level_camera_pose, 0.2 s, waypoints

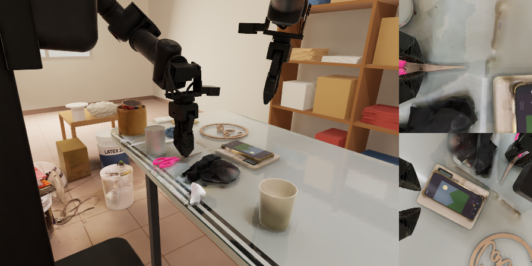R 204 159 765, -13 99 5, 40 0 92, 27. L -48 325 753, -1 100 0, 60 0 -80, 13. Camera 340, 0 32 95, 100 -1 0
R551540441487599505540500592027 L488581438499600500560500420013

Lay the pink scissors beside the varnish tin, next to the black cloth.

L488582438499600500560500420032
